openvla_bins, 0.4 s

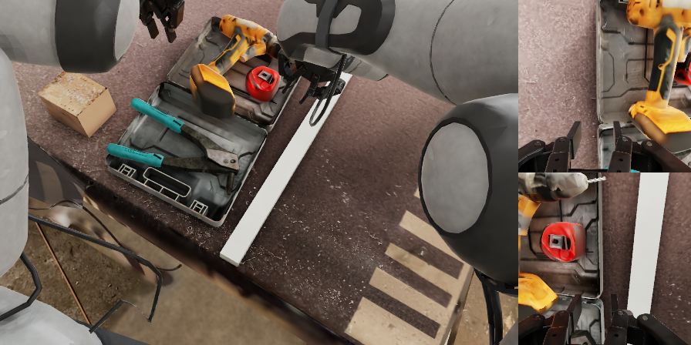R 73 -162 916, -31 37 88, 85 51 8, 36. L -201 -290 950, 10 55 83, 90 30 -31, 40. Camera 847, 11 -47 -88

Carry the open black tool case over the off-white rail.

115 143 161 130 129 128 106 130 151 158 129 127 126 115
